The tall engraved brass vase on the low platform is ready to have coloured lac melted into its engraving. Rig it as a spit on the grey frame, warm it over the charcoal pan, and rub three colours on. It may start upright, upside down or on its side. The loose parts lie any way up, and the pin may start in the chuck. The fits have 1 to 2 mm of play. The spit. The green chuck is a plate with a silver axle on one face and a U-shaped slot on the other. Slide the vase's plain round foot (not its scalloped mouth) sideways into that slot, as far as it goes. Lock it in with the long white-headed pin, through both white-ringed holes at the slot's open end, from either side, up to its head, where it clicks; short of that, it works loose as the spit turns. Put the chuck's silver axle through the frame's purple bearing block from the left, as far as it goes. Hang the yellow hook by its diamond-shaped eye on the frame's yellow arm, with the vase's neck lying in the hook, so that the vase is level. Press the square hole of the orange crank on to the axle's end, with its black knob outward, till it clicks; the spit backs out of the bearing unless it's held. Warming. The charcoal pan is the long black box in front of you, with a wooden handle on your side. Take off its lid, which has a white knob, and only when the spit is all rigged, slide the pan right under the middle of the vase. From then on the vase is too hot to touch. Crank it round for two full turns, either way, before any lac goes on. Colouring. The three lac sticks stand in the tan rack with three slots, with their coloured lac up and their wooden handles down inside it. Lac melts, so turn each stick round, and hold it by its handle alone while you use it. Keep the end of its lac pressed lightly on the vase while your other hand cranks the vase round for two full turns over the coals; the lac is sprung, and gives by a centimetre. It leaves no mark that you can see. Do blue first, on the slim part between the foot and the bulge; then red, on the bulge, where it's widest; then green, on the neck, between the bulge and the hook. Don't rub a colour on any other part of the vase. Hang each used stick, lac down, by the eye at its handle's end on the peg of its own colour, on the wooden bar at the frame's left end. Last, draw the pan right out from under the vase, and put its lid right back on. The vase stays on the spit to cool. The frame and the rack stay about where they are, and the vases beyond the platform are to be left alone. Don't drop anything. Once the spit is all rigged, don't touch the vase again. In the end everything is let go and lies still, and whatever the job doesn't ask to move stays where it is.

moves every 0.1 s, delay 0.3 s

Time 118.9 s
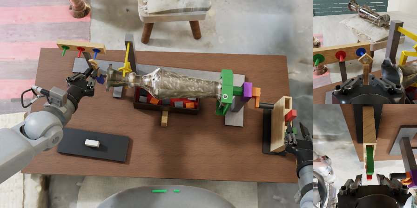C572 R603745315511555583401501512034e643649198 L451750362533549581593499462012e375663244

R501504506 L501501507
R502509513 L502502513502500500490
R502512517500499500500 L502503516
R502513517 L500505516
R503511514 L499505513
R502509511 L499506509
R500505505500500501466 L500504504
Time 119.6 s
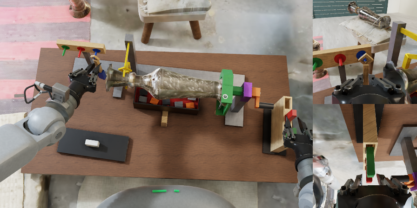C572 R603749320510555583401502510034e641656196 L452751367534547581593500462012e377665246

R500502501500500501466
R500500500500500500478
R500500500500500500486
R500500500500500500486
R500500500500500500486
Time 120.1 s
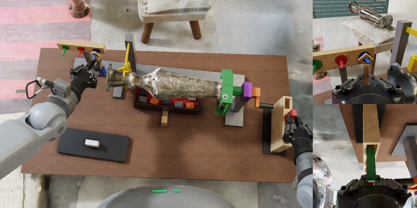C572 R604751324509555583401501510015e639662196 L452753370533547582593500462012e379667248

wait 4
R500488500 L500501500500500500514
R500475500 L500501500500500500514
R499455502 L500500499500500500512
R499444503
R497438505 L495493489
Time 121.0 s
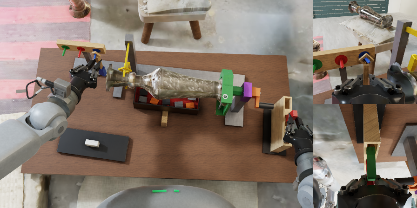C572 R604749323510556582401501511015e640657199 L452753370533547581593500462017e378667248

R496437507501497498490 L490487478
R492449502499496498490e486406551 L489480464499500498500
R490462498498498500490e488450505 L493474455499501495500
R478485491494505511490 L501469449499504489507
R465491493493508518490 L509468445498506485507
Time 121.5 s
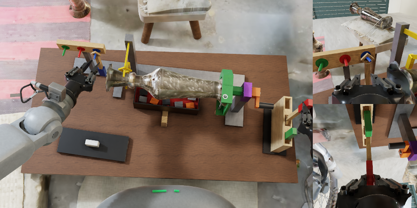C572 R604723324510555583401499513015e645617222 L449749364533547582593500463024e375662244

R450490494493510525490 L509468443497506484510
R442488493493512529490 L510468442496506483507
R441487490493513531490e509542479 L512469445497506483508
R443488488492514532490e507542482 L514470448497506484505
R448491482491514532490 L519473454496505484500
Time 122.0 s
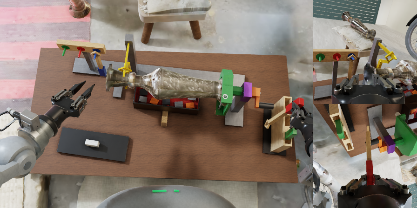C572 R590716320503567574408474528015e644611219 L450732338550540577587477456032e366642229

R452488480492514532490 L523474460497505484500
R461490475491514529490 L532477466497506483500
R466493472490514528490 L535480472497505483500
R471494477490514529490 L545482481497505484500
R476494482490514529490 L551484487497506484500
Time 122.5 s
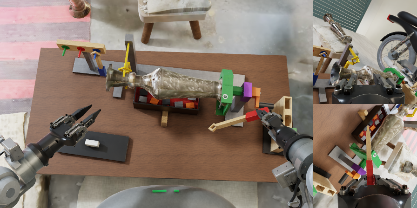C572 R564711312479574564448436557015e646620212 L460716315568525569570450450037e365630222

R484493493489514528490 L558484495498506483500
R489492500489514529490 L560487502498505484500
R494493514491515528490 L560488505497505485500e513563507
R494497518490514527490 L559489507497505485500e519568503
R487504523493511522490 L551489514498503485500
